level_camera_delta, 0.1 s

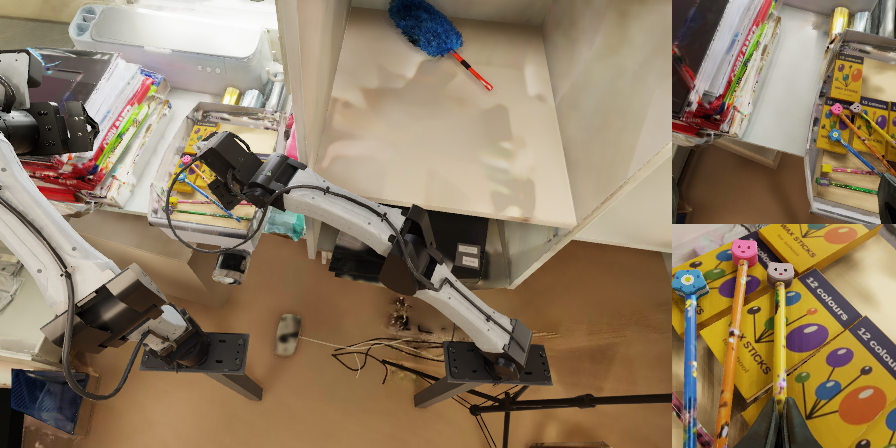R -219 666 490, -48 67 57, 70 -9 71, 5. L -412 441 413, -8 71 70, 99 0 11, 98. Camera 825, 1 87 50, 100 -2 0

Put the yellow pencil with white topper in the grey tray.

R494495505501500504495 L500500500
